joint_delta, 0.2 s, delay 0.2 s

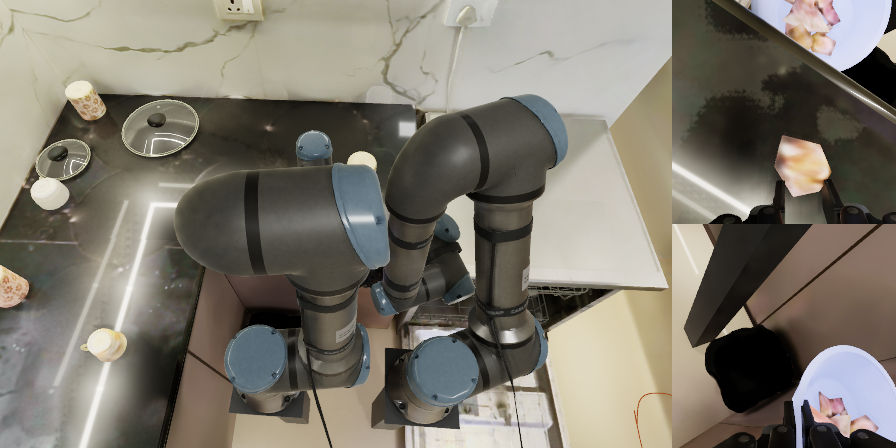R joints -66 -123 -155 13 129 227, 258 -18 -58, -18 61 -77, 43 76 49, 7. L joints -82 -98 -134 -37 90 153, 414 94 11, 0 0 -100, -57 82 0, 29. Camera -145 17 977, 49 3 -87, 6 -100 1

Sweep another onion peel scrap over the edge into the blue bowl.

R500500500500500500493 L422588401510500463501
